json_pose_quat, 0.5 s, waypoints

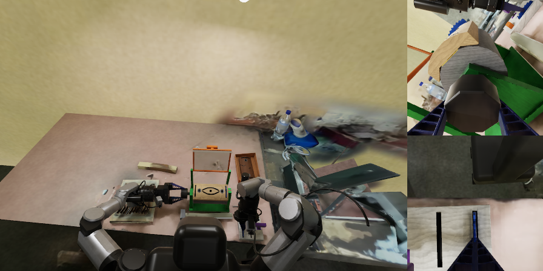R 247 -251 38, -43 1 -90, 3 100 0, 2. L 405 72 105, 0 -100 1, -55 -1 -84, 54. Camera -91 -22 1077, 70 -1 -71, 2 -100 3
{"right": {"position": [0.247, -0.251, 0.038], "rotation": [0.218, -0.012, -0.976, -0.004], "gripper": 0.002}, "left": {"position": [0.405, 0.072, 0.105], "rotation": [0.202, 0.203, -0.674, 0.680], "gripper": 0.054}}

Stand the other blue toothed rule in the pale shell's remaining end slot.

{"right": {"position": [0.247, -0.251, 0.073], "rotation": [0.213, -0.011, -0.977, -0.004], "gripper": 0.000}, "left": {"rotation": [0.204, 0.205, -0.675, 0.679], "gripper": 0.031}}
